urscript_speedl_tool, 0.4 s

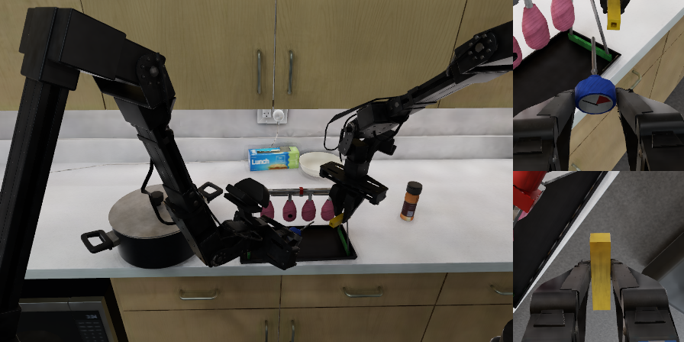R 196 435 598, -3 100 2, 62 3 -78, 14. L 72 425 519, 70 35 62, 67 -1 -75, 29. Camera 591, 0 47 88, 100 0 0

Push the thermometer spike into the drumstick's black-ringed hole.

speedl(in_tool([0.112, 0.087, 0.031, 0.14, -0.02, 0.40]), a=5) # right
rq_move(255) # right
speedl(in_tool([-0.001, 0.000, -0.009, 0.00, 0.00, 0.00]), a=5) # left
rq_move(255) # left
